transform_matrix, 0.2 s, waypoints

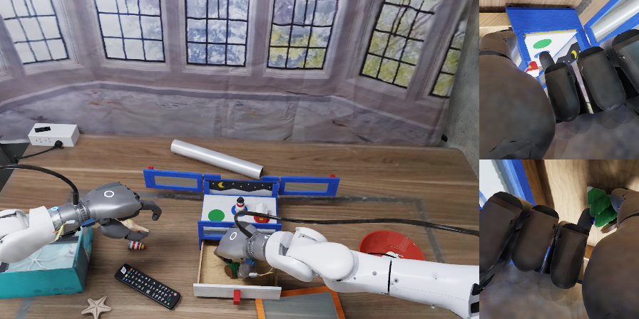R 497 16 43, 18 -12 -98, -78 -62 -7, 23, tips -46 -145 235, -44 -178 235, -17 -140 136, 2 -141 135, 18 -144 125. L 537 220 150, 23 -34 -91, 81 -44 37, 32, tips -61 144 228, -59 185 227, -28 144 137, -6 148 132, 11 151 128. Camera -40 31 918, 72 -2 -69, 0 -100 3
right matrix: 0.600 -0.779 0.184 0.497 -0.773 -0.623 -0.120 0.016 0.208 -0.070 -0.976 0.043; gripper: 0.023; thumb: -0.046 -0.145 0.235; index: -0.044 -0.178 0.235; middle: -0.017 -0.140 0.136; ring: 0.002 -0.141 0.135; little: 0.018 -0.144 0.125
left matrix: 0.532 0.814 0.231 0.537 0.828 -0.444 -0.343 0.220 -0.176 0.374 -0.911 0.150; gripper: 0.032; thumb: -0.061 0.144 0.228; index: -0.059 0.185 0.227; middle: -0.028 0.144 0.137; ring: -0.006 0.148 0.132; little: 0.011 0.151 0.128

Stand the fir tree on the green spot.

right matrix: 0.468 -0.872 0.144 0.494 -0.864 -0.486 -0.130 0.029 0.183 -0.064 -0.981 0.044; gripper: 0.014
left gripper: 0.033; index: -0.059 0.184 0.227; little: 0.011 0.152 0.128
